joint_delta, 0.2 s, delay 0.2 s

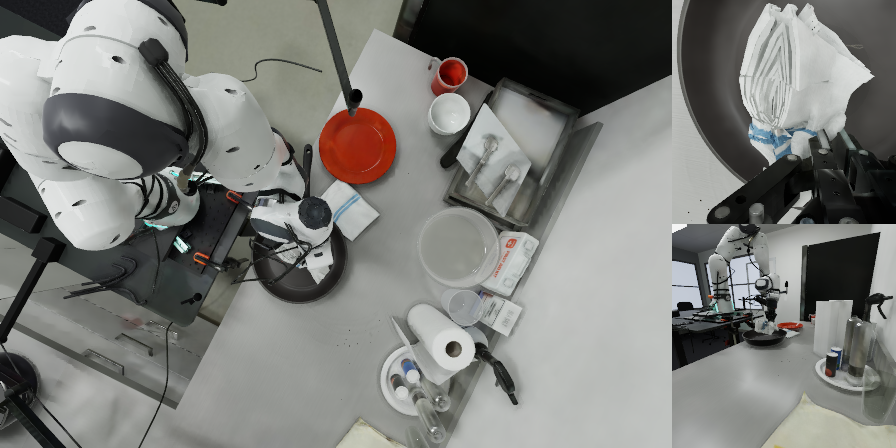R joints 56 36 -34 -148 13 171 15, 400 46 120, 2 -30 -95, 2 95 -30, 11. Camera 454 127 1080, -2 3 -100, 89 46 0

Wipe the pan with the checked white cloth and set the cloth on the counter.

R713348190427375386492490
